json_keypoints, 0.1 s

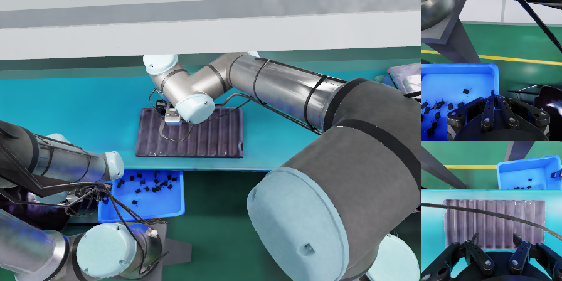R 404 176 89, 3 0 -100, 0 100 0, 87. L 161 485 -76, -33 -11 -94, -14 99 -7, 5. Camera 2 3 867, 38 10 -92, 4 -99 -9
{"right": {"points": [400.8, 176.0, 209.4, 403.8, 121.9, 89.6, 403.9, 229.4, 89.3]}, "left": {"points": [200.8, 498.3, 36.2, 159.6, 497.6, -77.1, 163.0, 472.4, -75.4]}}

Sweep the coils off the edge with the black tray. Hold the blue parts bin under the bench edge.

{"right": {"points": [403.7, 176.2, 216.3, 404.8, 121.7, 96.7, 405.0, 229.3, 96.0]}, "left": {"points": [200.8, 498.2, 36.3, 160.0, 494.9, -76.9, 162.7, 474.9, -75.5]}}
